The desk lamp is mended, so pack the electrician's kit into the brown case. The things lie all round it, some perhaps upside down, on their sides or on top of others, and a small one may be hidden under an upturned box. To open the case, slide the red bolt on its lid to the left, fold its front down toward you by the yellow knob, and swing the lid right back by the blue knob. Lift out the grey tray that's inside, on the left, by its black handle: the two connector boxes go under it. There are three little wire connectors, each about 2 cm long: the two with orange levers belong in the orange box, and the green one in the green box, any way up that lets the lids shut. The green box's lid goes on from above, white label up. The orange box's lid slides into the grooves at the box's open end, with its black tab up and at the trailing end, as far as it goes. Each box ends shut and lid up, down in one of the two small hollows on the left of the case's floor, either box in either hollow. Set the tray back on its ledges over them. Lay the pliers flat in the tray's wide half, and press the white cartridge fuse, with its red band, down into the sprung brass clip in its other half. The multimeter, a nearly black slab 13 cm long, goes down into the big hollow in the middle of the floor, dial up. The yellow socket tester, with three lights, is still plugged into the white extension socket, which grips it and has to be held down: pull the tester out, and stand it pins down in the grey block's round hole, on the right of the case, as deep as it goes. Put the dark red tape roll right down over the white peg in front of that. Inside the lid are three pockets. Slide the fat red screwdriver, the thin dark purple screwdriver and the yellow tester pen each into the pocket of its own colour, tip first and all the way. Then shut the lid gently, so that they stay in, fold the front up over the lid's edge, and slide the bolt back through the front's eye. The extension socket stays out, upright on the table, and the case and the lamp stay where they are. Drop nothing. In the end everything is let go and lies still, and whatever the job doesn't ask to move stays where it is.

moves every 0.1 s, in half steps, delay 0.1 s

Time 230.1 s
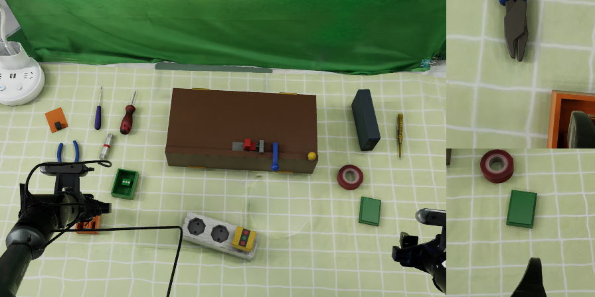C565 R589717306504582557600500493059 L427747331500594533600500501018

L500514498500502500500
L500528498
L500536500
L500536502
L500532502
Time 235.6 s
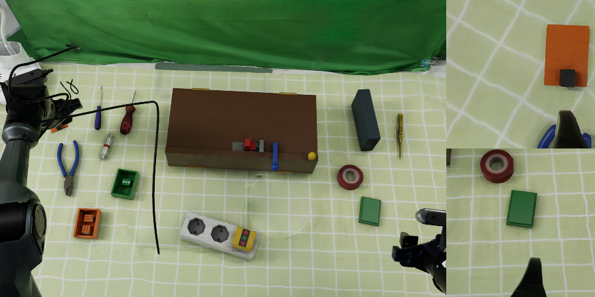C565 R589717306504582557600500493059 L406742379487594531591499542034

L487508513498494500500
L487508513498494500500
L488508509
L490510503
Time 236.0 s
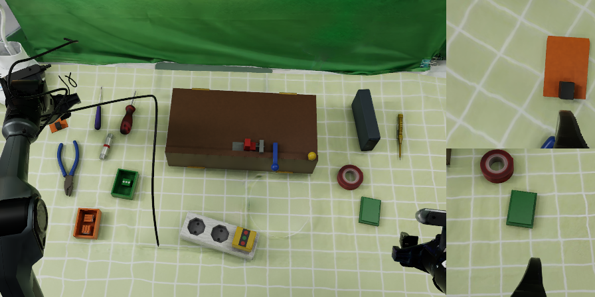C565 R589717306504582557600500493059 L405742381486594531590498544034

L492510498
L494510498
L494510498
L494510498
L494508498
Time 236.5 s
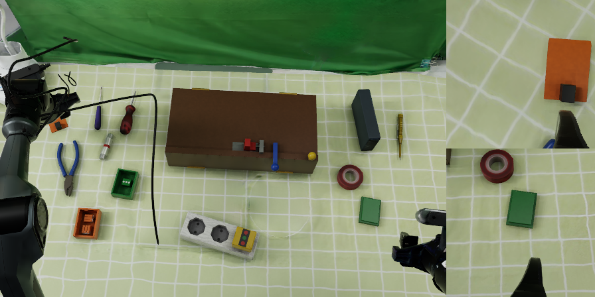C565 R589717306504582557600500493059 L404743381486594530589499545034

L496504500
hold
hold
hold
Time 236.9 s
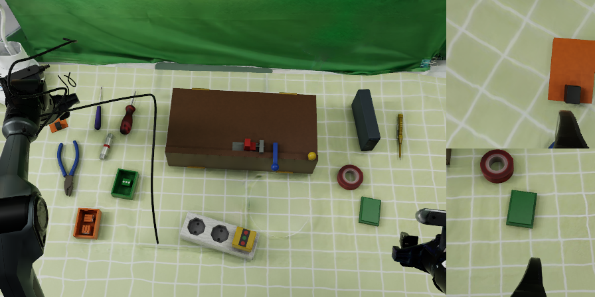C565 R589717306504582557600500493059 L404743381486594530589499545034

hold
L498516502
L496534506500502502500
L495548510
L493556510500504502500
L494552508
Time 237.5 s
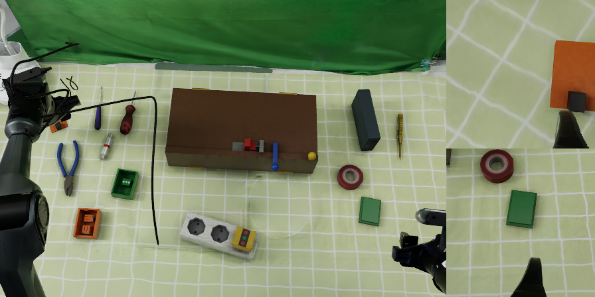C565 R589717306504582557600500493059 L403749383485594530589500545034

L496546508
L496540508
L496540508
L498528506
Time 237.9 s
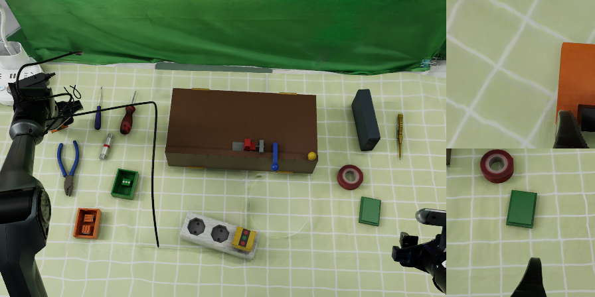C565 R589717306504582557600500493059 L402755384485594530590500544034

L500516502
L500508500
L500504500
L500504500500502500494
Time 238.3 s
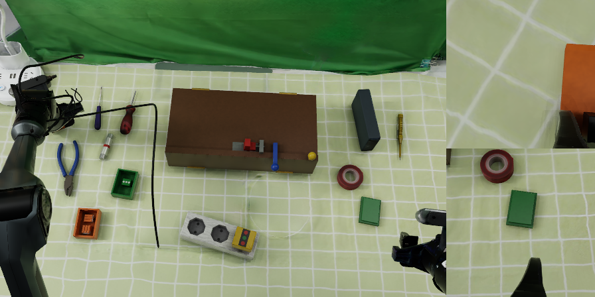C565 R589717306504582557600500493059 L402757384485594529590500544034

L500504500500502500494
L502504500500502500488
L502504500500500500488
L502504500500500500488
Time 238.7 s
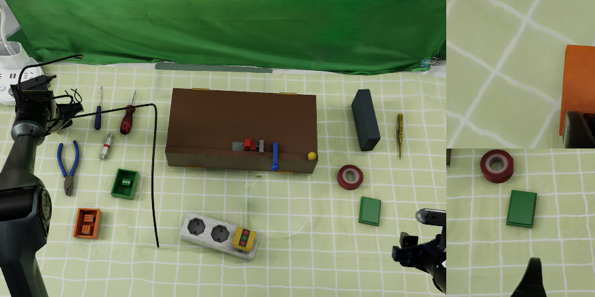C565 R589717306504582557600500493059 L402757384485594530590500544022

L502502500500500500489
L502502500500502500491
L500500500500502500493
L500500500500500500494
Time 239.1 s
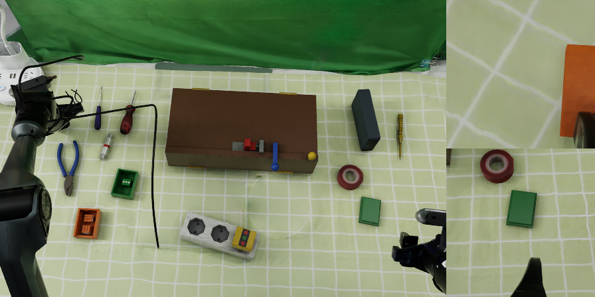C565 R589717306504582557600500493059 L402757384485594530590500544011

L500500498500500500495
L500500498500500498504
hold
hold
